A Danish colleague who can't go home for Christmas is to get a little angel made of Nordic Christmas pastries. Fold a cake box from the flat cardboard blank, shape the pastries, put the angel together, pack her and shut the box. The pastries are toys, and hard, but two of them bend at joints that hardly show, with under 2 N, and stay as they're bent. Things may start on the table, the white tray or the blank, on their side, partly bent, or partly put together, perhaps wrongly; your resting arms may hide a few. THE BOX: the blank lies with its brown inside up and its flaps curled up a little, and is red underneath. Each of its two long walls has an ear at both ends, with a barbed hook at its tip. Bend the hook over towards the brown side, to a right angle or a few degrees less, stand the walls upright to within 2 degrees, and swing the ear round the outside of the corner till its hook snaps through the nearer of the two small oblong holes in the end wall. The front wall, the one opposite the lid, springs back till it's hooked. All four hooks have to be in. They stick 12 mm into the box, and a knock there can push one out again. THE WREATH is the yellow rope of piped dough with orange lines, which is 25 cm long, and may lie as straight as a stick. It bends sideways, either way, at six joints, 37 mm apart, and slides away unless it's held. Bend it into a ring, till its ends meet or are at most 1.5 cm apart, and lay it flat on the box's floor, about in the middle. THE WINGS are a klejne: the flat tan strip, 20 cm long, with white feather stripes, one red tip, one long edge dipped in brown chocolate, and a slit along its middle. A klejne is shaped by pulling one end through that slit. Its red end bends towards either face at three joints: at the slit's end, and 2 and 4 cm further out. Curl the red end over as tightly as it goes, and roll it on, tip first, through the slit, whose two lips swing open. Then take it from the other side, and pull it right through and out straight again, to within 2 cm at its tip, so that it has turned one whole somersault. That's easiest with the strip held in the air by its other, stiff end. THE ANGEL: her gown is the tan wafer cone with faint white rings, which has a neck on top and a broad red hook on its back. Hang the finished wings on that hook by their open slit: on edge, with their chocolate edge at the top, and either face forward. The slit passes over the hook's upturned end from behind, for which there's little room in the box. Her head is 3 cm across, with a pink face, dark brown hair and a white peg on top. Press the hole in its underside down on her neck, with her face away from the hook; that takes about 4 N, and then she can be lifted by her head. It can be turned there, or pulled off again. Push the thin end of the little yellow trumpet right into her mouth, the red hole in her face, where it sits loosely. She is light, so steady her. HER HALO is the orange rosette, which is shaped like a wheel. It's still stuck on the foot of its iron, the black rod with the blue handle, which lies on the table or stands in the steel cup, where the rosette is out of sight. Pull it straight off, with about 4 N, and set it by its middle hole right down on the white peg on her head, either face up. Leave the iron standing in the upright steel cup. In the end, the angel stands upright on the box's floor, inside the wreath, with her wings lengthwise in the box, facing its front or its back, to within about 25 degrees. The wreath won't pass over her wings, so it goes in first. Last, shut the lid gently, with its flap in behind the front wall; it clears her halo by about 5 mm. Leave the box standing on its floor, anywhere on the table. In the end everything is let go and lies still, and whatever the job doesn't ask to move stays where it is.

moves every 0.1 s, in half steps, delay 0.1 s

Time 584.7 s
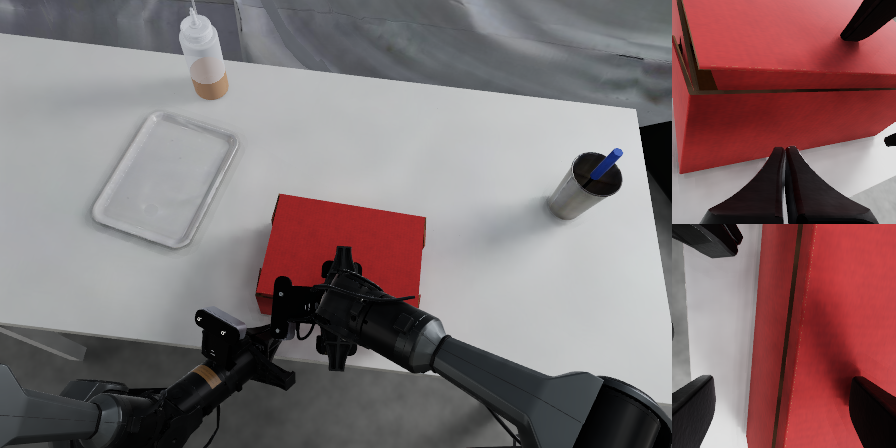C565 R509691305499597525505475597075 L491698300560548564580463453000

R510548495492502495500
R510542495492502495500
R510536495493502495500
R510534495493502495500
R510534495493502495500
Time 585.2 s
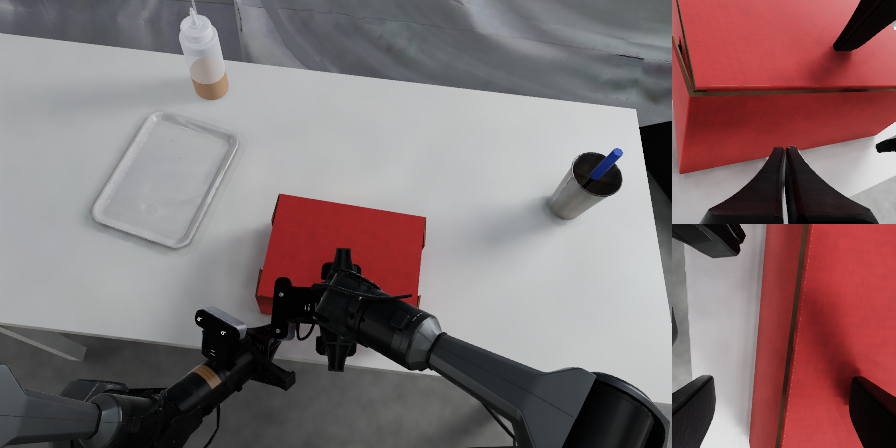C565 R509693305499597524505476597075 L491698300560548564580463453000

R510534495493502495500
R510534495493502495500
R510534495493502495500
R510530495493502495500
R510530495493502495500
R510530495493502495500
R510530495493500495500
R510530495493500495500
R510530495493502495500
R510530495493502495500
R510530495493502495500
R510530495493502495500
R510530495493502495500
R510512495493502495500 L500500500500500500540
R510494495493502495500 L500500500500500500540
R510476495493500495500 L500500500500500500529
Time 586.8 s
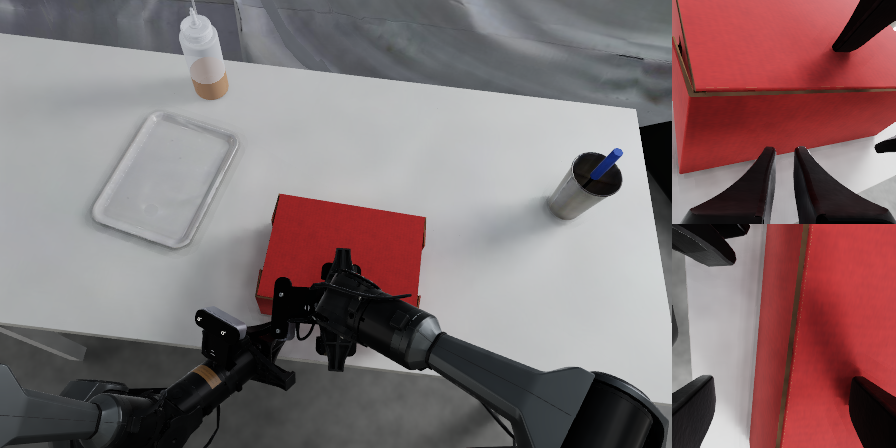C565 R509693305499597523505477597075 L491698300560548564580463453021

R508460495 L500500500500500500509
R514450497
R520446498
R542450494
R559458491
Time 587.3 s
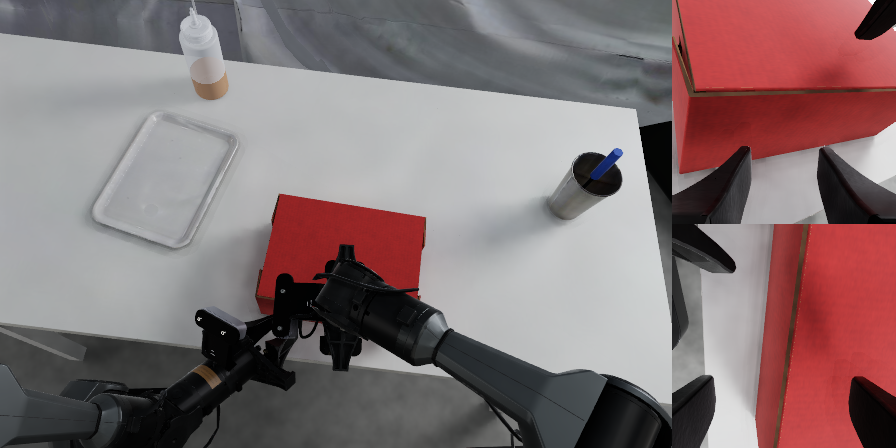C565 R511688303502598520504480598075 L491698300560548564580463453039

R567466488
R565476488
R555480489
R536484493
R530486493
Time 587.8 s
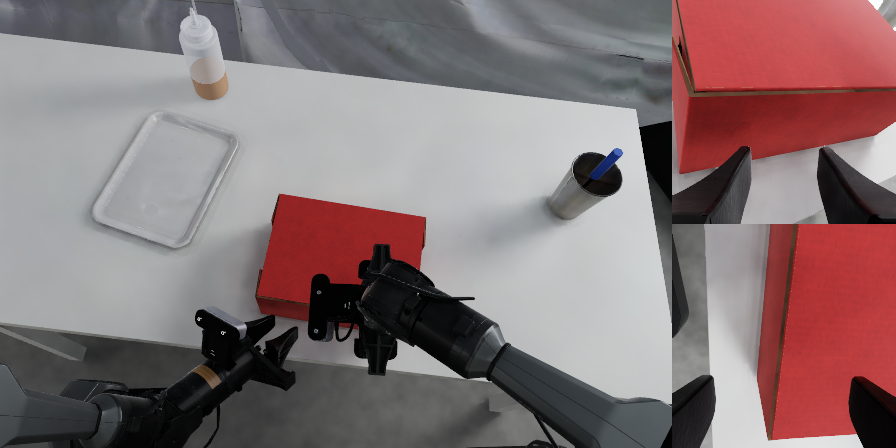C565 R522682302501598520504480598075 L491698300560548564580463453039

R528486496
R528488496
R526488496
R524488494
R524488494
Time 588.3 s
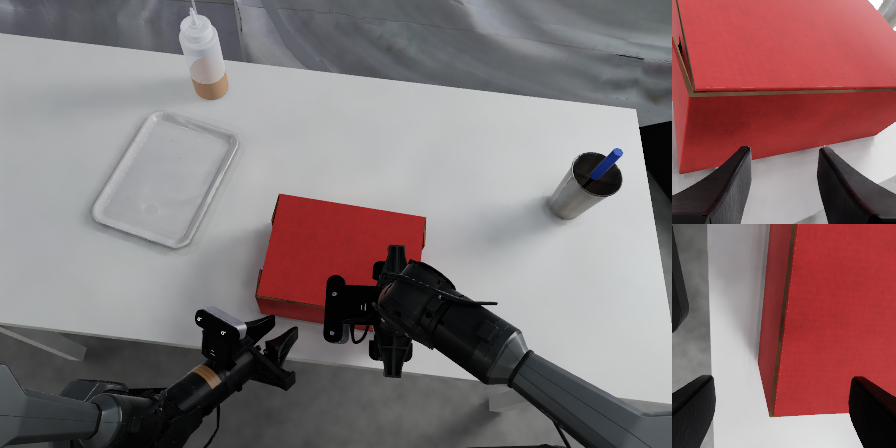C565 R526681301501598520504480598075 L491698300560548564580463453039

R524488494
R522490496
R516492497
R510494497
R506494497
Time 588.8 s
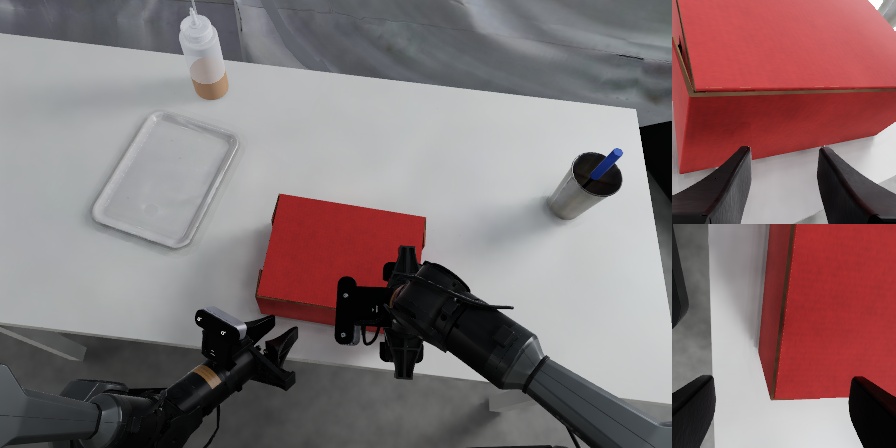C565 R529680300501598520504480598075 L491698300560548564580463453039

R506494499
R506494499
R506494497
R506494497
R506494497
R506494497
R506494499
R504496500
R504498500
hold
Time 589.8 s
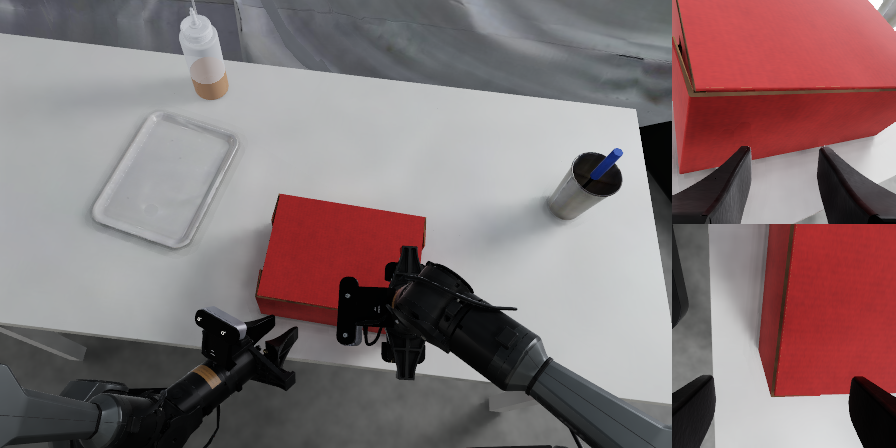C565 R530680300501598520504480598075 L491698300560548564580463453039

hold
hold
hold
hold
hold
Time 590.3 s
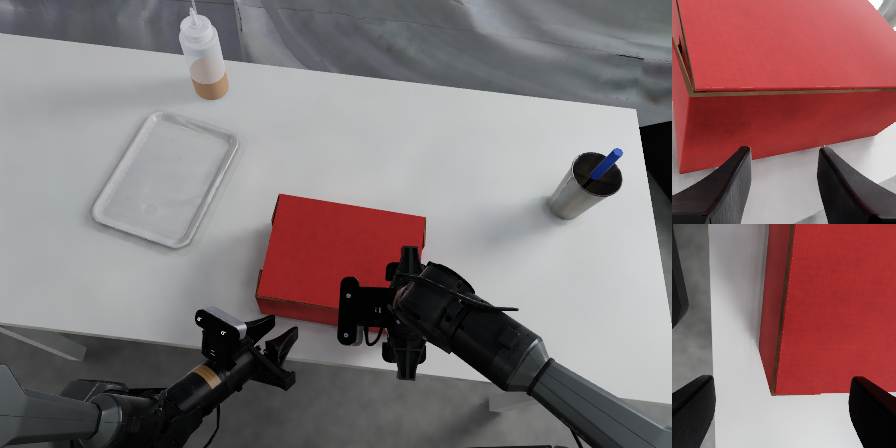C565 R530680300501598521504479598075 L491698300560548564580463453039

hold
hold
hold
hold
hold
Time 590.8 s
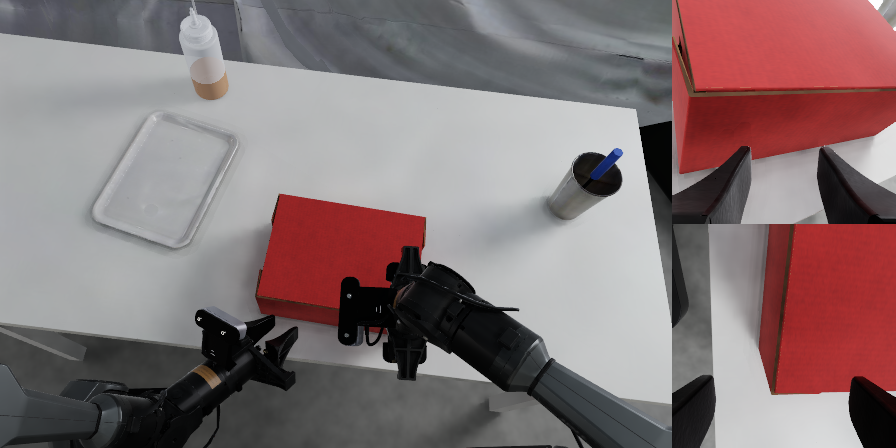C565 R530680300501598521504479598075 L491698300560548564580463453039

done
